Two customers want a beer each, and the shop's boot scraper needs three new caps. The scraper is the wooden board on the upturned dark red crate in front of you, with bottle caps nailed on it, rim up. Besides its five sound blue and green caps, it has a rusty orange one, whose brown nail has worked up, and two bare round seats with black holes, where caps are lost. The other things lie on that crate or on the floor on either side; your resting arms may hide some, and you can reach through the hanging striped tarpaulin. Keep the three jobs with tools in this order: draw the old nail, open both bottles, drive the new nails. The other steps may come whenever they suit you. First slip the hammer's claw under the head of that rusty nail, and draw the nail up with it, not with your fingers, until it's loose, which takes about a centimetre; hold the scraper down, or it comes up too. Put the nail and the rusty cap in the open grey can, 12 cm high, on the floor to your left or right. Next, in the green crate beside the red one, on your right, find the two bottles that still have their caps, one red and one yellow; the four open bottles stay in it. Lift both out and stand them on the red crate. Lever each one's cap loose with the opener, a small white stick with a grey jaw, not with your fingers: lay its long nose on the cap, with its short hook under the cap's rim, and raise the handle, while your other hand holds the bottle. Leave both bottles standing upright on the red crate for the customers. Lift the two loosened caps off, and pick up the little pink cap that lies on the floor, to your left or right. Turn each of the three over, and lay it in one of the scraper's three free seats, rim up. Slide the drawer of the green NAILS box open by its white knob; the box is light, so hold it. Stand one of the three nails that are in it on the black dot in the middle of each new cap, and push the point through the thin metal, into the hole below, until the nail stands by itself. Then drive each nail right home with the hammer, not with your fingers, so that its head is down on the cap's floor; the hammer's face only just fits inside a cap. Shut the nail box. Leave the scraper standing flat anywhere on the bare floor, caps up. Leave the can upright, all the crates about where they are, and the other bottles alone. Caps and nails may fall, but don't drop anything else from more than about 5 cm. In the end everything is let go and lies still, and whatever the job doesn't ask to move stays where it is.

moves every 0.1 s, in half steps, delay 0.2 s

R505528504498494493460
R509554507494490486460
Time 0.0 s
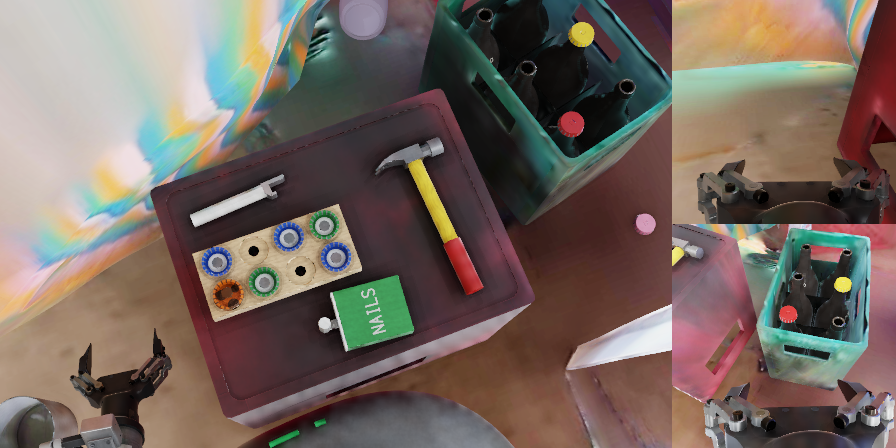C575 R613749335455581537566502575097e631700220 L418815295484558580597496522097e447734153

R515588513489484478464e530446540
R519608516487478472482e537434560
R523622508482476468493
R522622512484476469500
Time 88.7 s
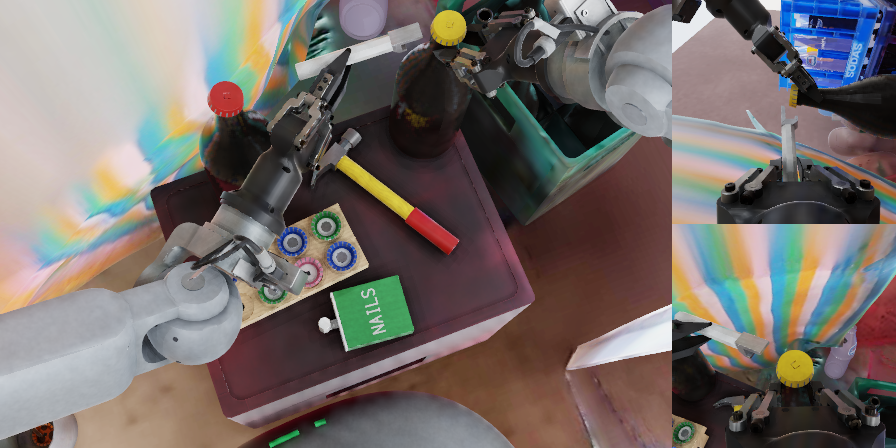C575 R526703356452574547569499572026e621609261 L503692350550489586516599503016e388669250

L528502510
L515494506496502515490
L506486502492502529490
L501474498492500537490
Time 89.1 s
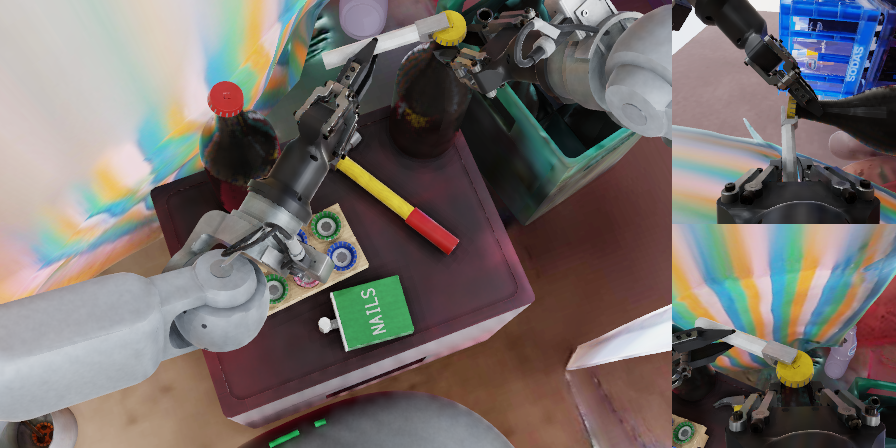C575 R526703355452574547569499572026e621609261 L509692352551493586512599501016e391666254

L504472495491500539490
L505468495491502539490
L508468494492502537490
L509468496492502537490
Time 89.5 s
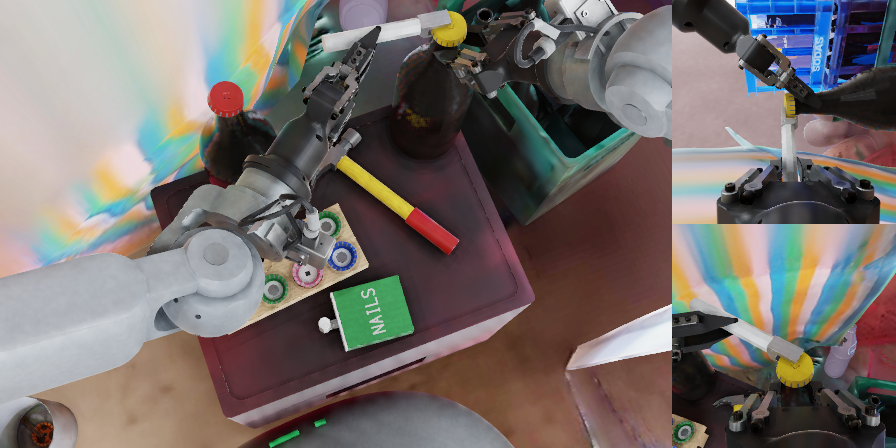C575 R526703355452574547569499572026e620609261 L509687353550513586485599494016e393647255

L511470499491502539490
L504472499493500531490
L498476501495500524490
L482480497497500512490
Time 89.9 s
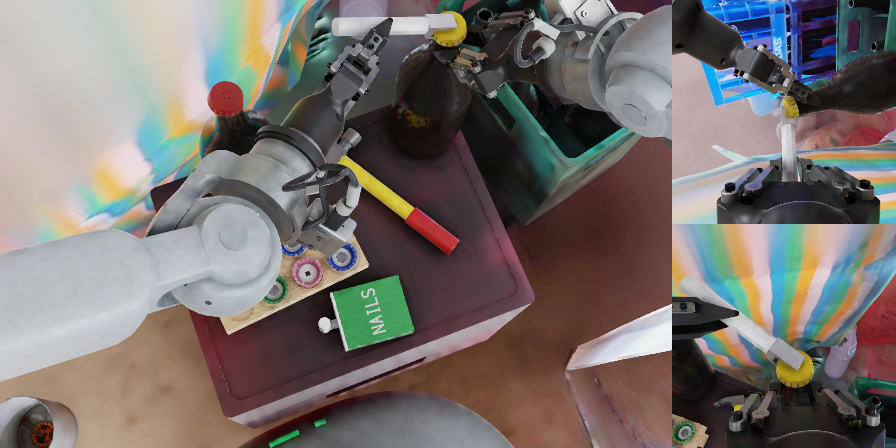C575 R526703355452574547569499572026e620609261 L510682352544531584460591488016e398627254

L468478495
L461486491
L468488489
L477490492
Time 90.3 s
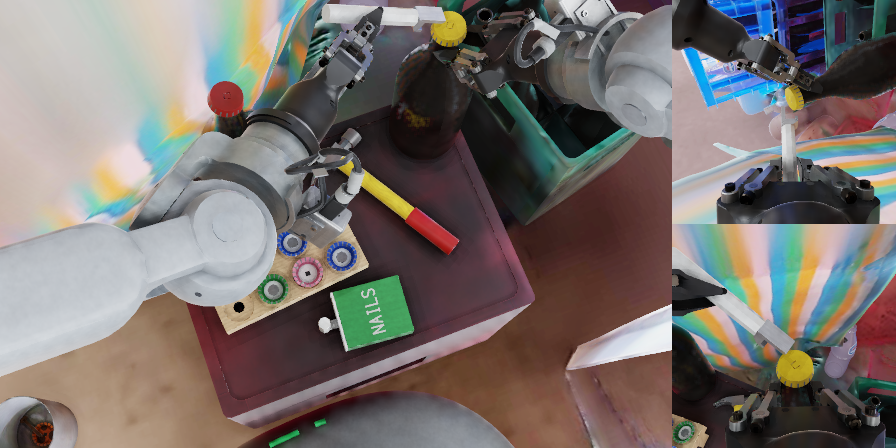C575 R526703355452574547569499572026e620609261 L506678351543534584456589487016e398621250

L485494494
L493500496e501488490
L494502498e504488495
hold
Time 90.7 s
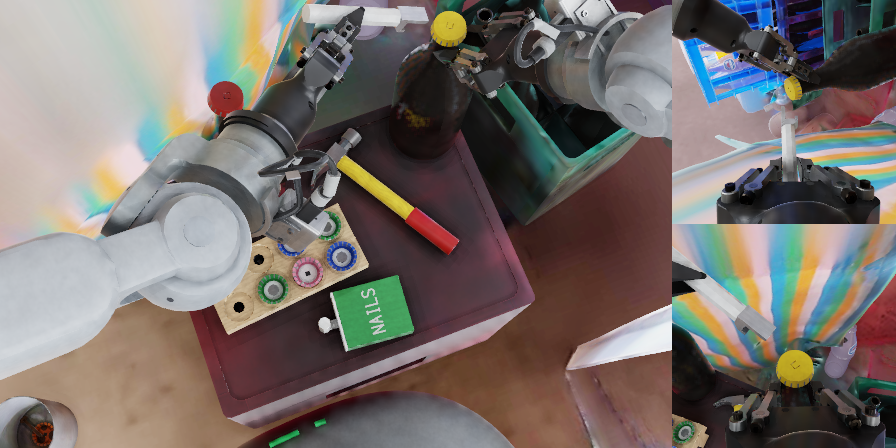C575 R526703355452574547569499572026e620609261 L502676351543534584456589486016e395619247

hold
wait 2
L503512497503500488490
L503524497506500477490
L499548496507500460490
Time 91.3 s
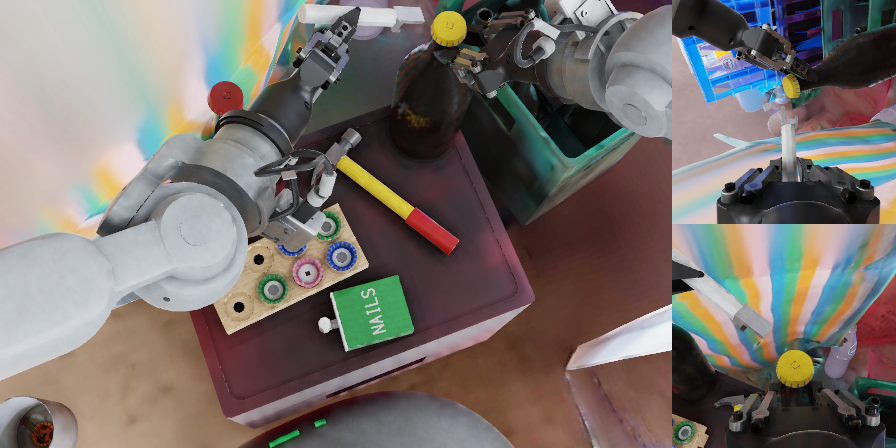C575 R526703355452574547569499572026e621609261 L503676351544531584459590489016e394623247

L499554498512500451490
L497564497510498449490
L499560498511498447490
L503552503509498455490
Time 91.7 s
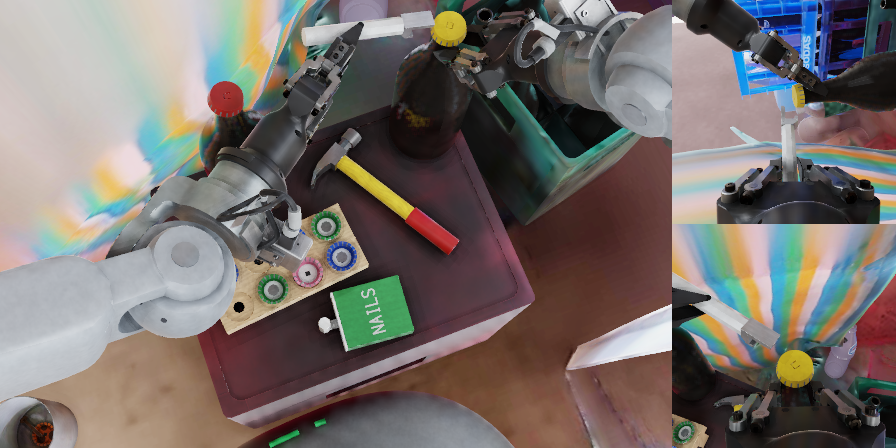C575 R526703355452574547569499572026e621609261 L504685350551508586490599497016e389645250

L508548508506498462490
L522522512506500479490
L527512514
L522492510497500510490
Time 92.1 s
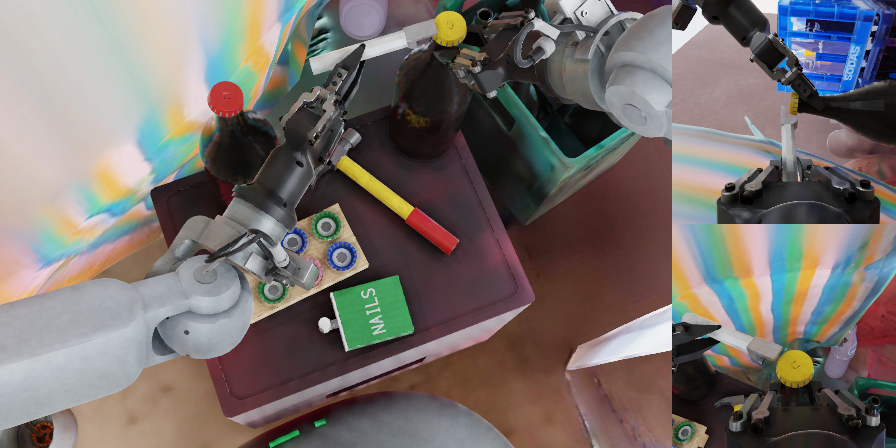C575 R526703355452574547569499572026e621609261 L506693350550489586517599502016e390665253

L513490506495500519490
L506482502492500529490
L505478497490500535490
L505474495491500539490
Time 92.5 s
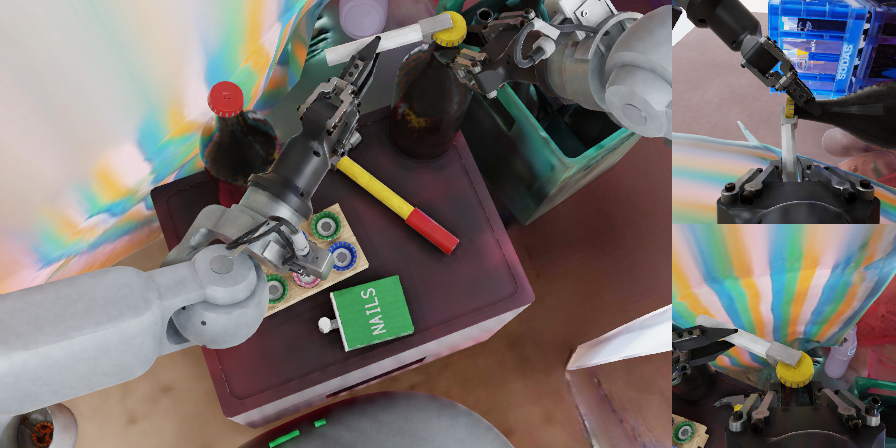C575 R526703355452574547569499572026e621609261 L509691352551498586504600499015e392659256

L505472495491502539490
L507472496489502539490
L509472498491500539490
L511474499491500539490
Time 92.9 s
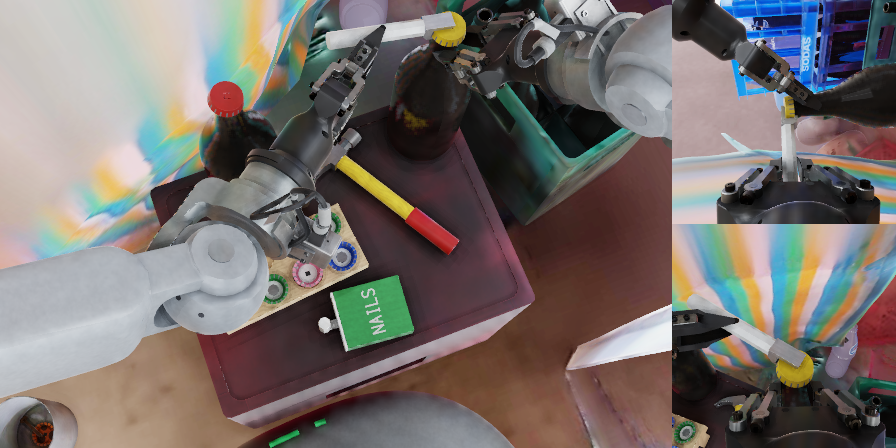C575 R526703355452574546569500572026e621609261 L509686352548519585477597491015e396638256

L513476499491502539490
R503500503 L506478502491502531490
L498480501494500523490
L480480498496498513490
